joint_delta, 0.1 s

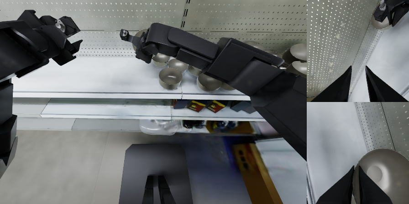R joints -67 13 72 -87 -38 7 61, 642 87 151, 57 43 -70, 82 -28 50, 10. L joints 24 -50 -2 130 17 -34 -58, 539 271 283, 96 -15 -24, -28 -36 -89, 33. Torso joints 60. Base. Camera 217 24 428, 49 0 -87, 0 -100 0

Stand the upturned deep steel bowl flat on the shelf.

R503514519465576485499490 L553516453500487480482501 B500500500
